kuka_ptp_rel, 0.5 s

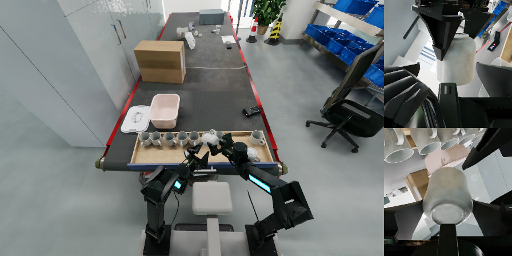R joints 17 92 45 33 -24 20, 422 -46 239, 74 64 -22, -52 75 41, 75. L joints -28 110 31 90 10 -116, 382 6 235, 77 -61 19, -12 -42 -90, 85. Camera -66 53 959, 64 3 -77, 1 -100 -3

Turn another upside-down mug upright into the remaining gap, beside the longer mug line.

R: PTP_REL {A1 0.04, A2 0.10, A3 -0.04, A4 0.17, A5 0.05, A6 -0.11}
R: GRIP(34.0)
L: PTP_REL {A1 -0.03, A2 -0.03, A3 -0.03, A4 0.02, A5 -0.16, A6 0.21}
L: GRIP(86.1)
